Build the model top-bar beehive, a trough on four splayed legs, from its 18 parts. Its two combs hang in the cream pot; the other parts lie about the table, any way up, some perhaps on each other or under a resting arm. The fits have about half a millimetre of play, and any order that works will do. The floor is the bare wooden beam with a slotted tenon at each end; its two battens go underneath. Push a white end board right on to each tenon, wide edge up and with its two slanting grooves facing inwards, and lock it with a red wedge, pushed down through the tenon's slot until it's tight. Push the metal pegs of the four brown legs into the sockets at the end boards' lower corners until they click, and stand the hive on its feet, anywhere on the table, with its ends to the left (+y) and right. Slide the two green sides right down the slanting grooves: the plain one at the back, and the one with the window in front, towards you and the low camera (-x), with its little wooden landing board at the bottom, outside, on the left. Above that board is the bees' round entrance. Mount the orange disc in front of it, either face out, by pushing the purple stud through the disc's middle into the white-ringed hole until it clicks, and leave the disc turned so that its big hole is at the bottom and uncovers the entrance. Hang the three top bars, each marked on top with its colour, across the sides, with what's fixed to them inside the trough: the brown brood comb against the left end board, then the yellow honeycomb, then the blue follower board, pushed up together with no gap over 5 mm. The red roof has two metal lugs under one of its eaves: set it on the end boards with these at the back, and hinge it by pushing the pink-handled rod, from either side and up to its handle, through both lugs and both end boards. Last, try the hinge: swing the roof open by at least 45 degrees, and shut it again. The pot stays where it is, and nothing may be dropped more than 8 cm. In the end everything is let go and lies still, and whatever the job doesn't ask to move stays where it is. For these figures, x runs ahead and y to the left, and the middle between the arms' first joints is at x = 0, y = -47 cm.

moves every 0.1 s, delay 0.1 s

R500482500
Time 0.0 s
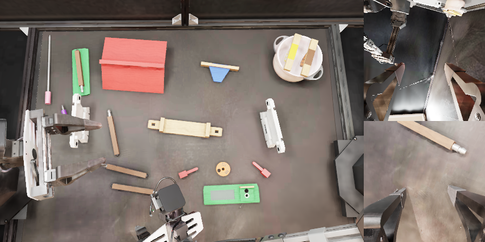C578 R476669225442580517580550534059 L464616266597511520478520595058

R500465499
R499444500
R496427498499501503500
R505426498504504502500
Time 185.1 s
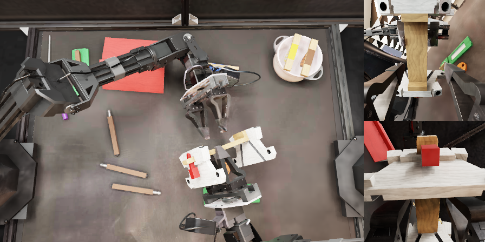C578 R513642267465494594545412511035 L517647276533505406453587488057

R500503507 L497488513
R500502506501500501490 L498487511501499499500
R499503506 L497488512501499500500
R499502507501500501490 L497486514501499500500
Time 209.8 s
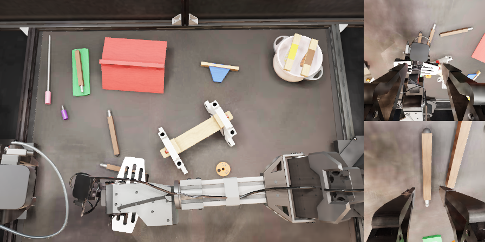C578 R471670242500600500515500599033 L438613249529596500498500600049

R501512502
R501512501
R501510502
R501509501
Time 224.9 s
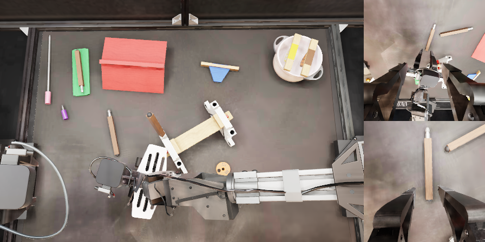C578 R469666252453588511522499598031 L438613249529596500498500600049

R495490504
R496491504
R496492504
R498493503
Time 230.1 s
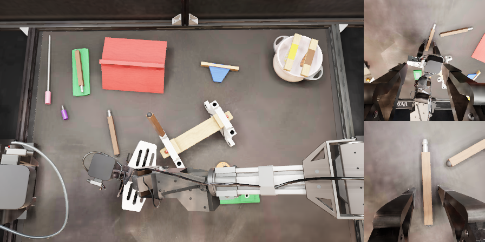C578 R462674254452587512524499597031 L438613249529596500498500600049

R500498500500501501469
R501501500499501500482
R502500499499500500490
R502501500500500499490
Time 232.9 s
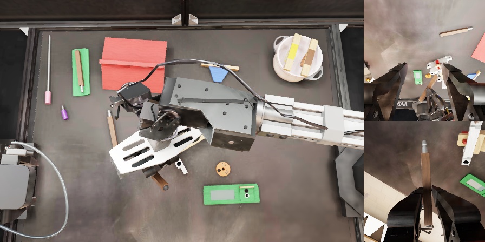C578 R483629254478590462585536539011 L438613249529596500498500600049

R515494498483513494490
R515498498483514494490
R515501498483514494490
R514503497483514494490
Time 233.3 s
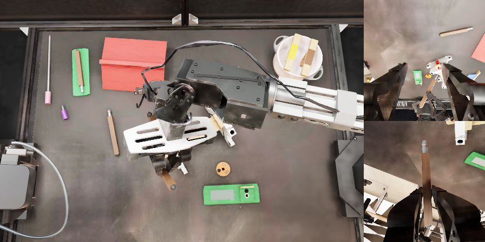C578 R489629254479583449593534516011 L438613249529596500498500600049

R514503498483514494490
R514504498483514494490
R514504498483515494490
R513504499484514494490
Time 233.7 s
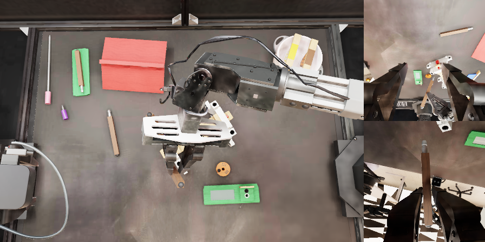C578 R494632254476574437596526493011 L438613249529596500498500600049

R511502498486512495490
R507505500489509497490
R504507500492506498490
R502507501494504499490
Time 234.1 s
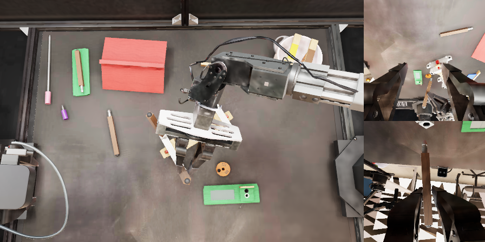C578 R498634255472567431596518479011 L438613249529596500498500600049

R500507501496502499490
R499507501
R499510501
R498512502
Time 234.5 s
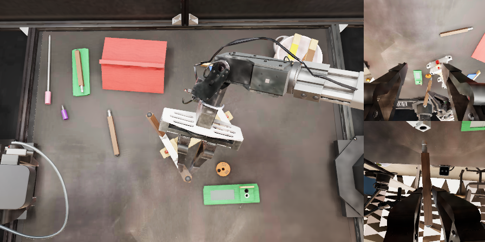C578 R498635255470566431595518477011 L438613249529596500498500600049

R498511502
R499509501
R499506500
R499505500
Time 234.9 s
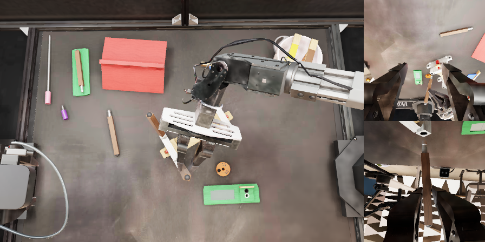C578 R498637256470566431595518476011 L438613249529596500498500600049

R499506499
R499505499
R499503500
hold
hold
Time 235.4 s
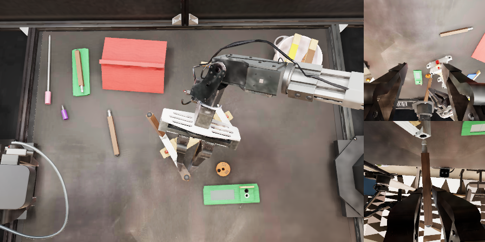C578 R497638255471565430596517476011 L438613249529596500498500600049

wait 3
R499501501
R499504502
R499503502
R498501502
hold
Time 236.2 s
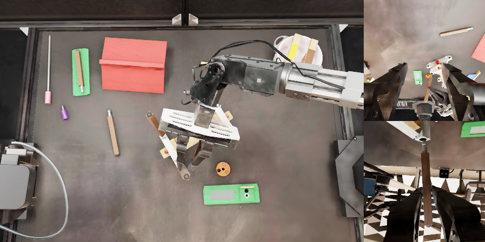C578 R497639256471565430596517476011 L438613249529596500498500600049

hold
R499500501
hold
R499501501
R499501501
R499502502
R499503501
R499506502
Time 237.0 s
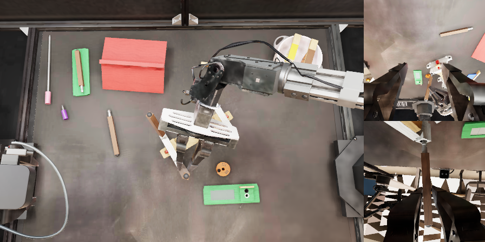C578 R497640256471565430596517476011 L438613249529596500498500600049

R499507502
R500507502
R499507501
R499508501
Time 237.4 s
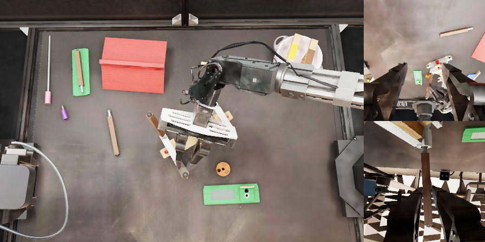C578 R497642257471565430596517476011 L438613249529596500498500600049

R499508501
R499507501
R500508502
R500507502
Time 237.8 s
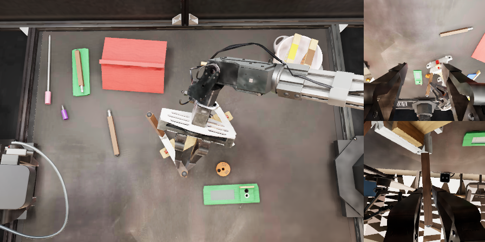C578 R496644257471565429596517476011 L438613249529596500498500600049

R500509502
R500500500500500500490
R500500500
hold
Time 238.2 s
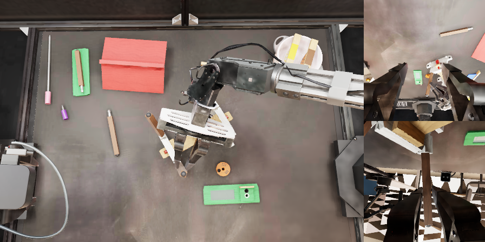C578 R496644257470564429595518476011 L438613249529596500498500600049

hold
R500501502501500500516
R500501500500500500516
R500501501500500500512
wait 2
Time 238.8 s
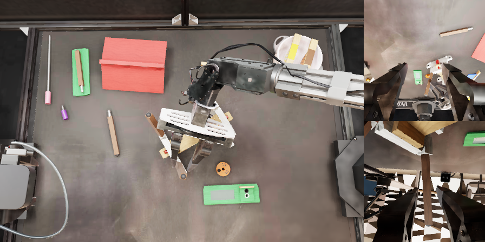C578 R496644257470564429595518476025 L438613249529596500498500600049

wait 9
R504490510 L499505508500504500493
R508481521501500500500 L498510516500508500493
R508481521 L498510516500506500495
R500476524507502503500 L497510517500506500500
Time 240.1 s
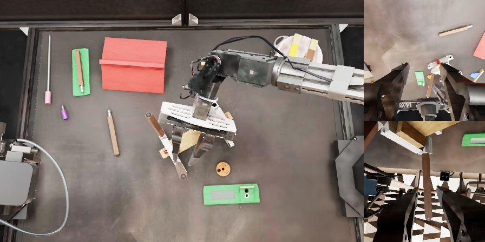C578 R497642263470564429595517476025 L437615253529596499505500600042

R492470525512502505500 L497512517500510500500
R490468524513501506500 L496514519499509500500
R487467525515501506500 L496515522499509500500
R486467528516502507500 L496517523499510500500
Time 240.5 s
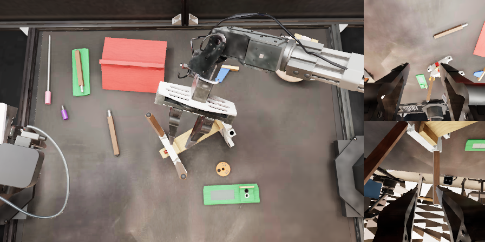C578 R494634270466571439594525477025 L436619260529596496519498598042

R486470525515502507500 L497515521499509501500
R486472527516502507525 L496517523498510501500
R484473530518502507525 L496520526498513501500
R487478524514502506515 L496517522499509501500
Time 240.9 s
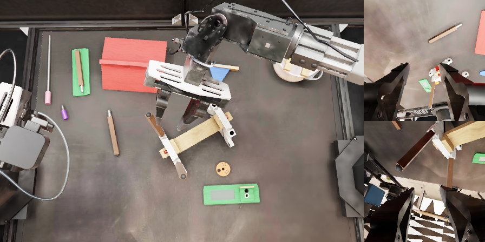C578 R489626280460578453591536482047 L435625269527596492534498594042

R486483524514502506500 L496517523498510500500
R485485527516503506500 L497519525498514500500
R486488523514502505500 L496518524498511501500
R485492525514502506500 L496519525499511500500
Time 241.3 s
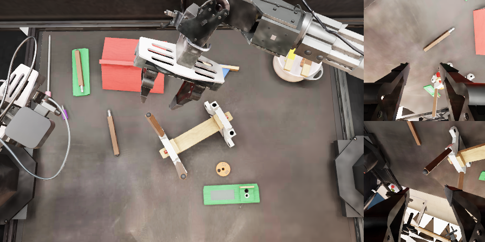C578 R484620288453582467588545486049 L433631278524596488548499588042

R484494525515502506500 L497519527499514500500
R484494523514501506500 L496518526499512500500
R484498524515501506500 L497516528499512499500
R482501526516501506500 L498517531500514499500
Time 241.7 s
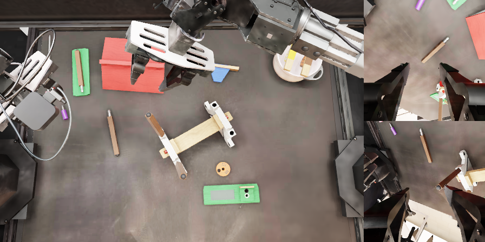C578 R479619297447583481585553492049 L431638287520597484563500577042

R483502522515501505500 L498515528499512499500
R483504523515501506500 L497516529499513500500
R481507524517500507500 L497517531500515500500
R483508521515500506500 L497515527500513500500
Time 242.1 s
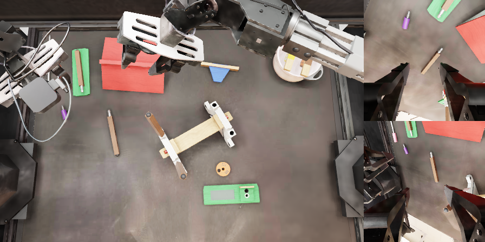C578 R473621306440580497580560500049 L430645298516597480577500564042

R486512520514501505500 L497515528500513499500
R486515519514500504500 L497517531500515499500
R487516517512500504500 L496515528500513500500
R489515513510500503500 L496515529500513500500
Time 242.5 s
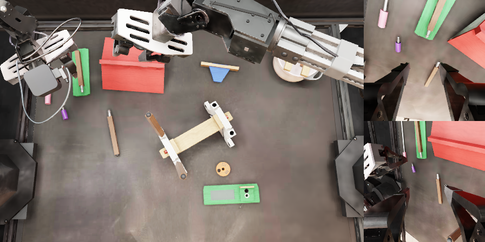C578 R469625313436576508577564507049 L429651308513597478586500551042

R490511512510500503500 L497514530500514500500
R492510510509500502500 L496514528500513500500
R493509507507500502500 L496511524500511500500
R494506504506499501500 L497508519500509499500
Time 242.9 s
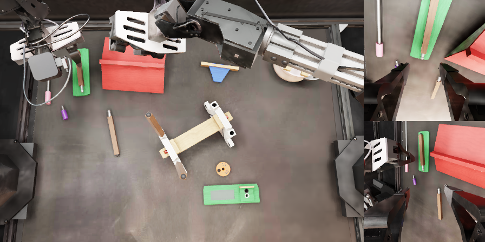C578 R466629318433572517574566513049 L427658319508597476594501534042

R495505502505499501500 L497506515500507499500
R496504501504499501500 L498504513500506499500
R497503499503499500500 L499500509501504500500
R499502499 L499499506500503500500
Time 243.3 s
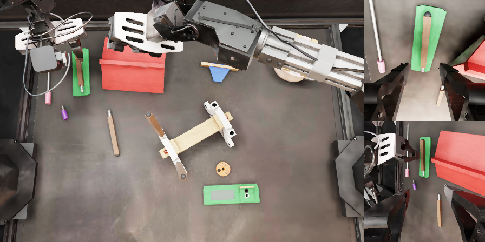C578 R465630320432571520573567515049 L426661324506597475597501526042

R500501498 L499499506500503499500
R499500497 L499500506500504499500
R499500498 L497499507500503499500
R499500496 L498499507500503500500
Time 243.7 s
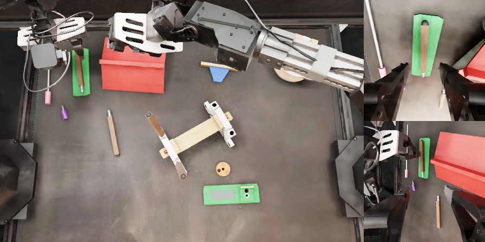C578 R465630320432571520573566516049 L426662326505597475598501522042

R500500498 L499498505
L499497502
R500497500 L499496501
L499495499
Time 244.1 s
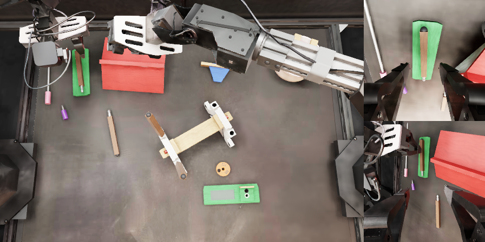C578 R464631319432571520574566516049 L426663328503597475598502520042

L499494500
L500494499
L499494499
R500497500 L500494500
R500498501 L501495500
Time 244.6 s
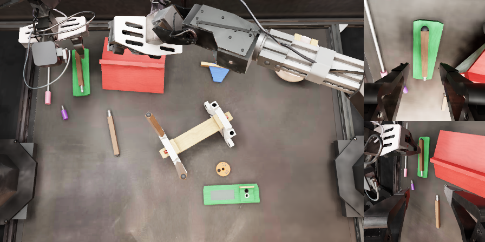C578 R465631319432571520574566516049 L426663327503597474598502520042

R500496501 L501495501
R500496501 L501496501
L500497501
R499497500
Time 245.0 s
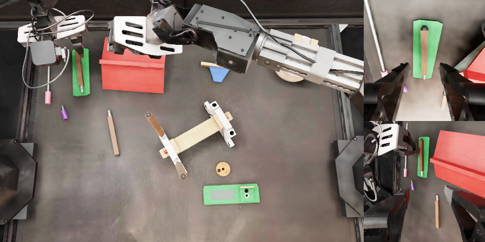C578 R465631319432571520574566517049 L426662328504597475598501520042

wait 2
R499497500
hold
R499497500
hold
R500498501
hold
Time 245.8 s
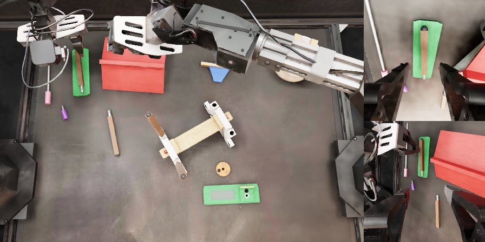C578 R464631319432571520574566517049 L426662328504597475598501520042

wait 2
L500507497
L501513496
L500519493
L499521491
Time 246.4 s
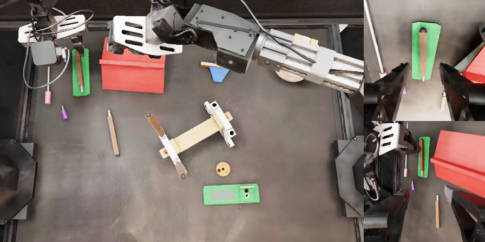C578 R464631319432571520574566517049 L426664328505597477598500521042

L500519492
L499518492
L499517492
L500516491
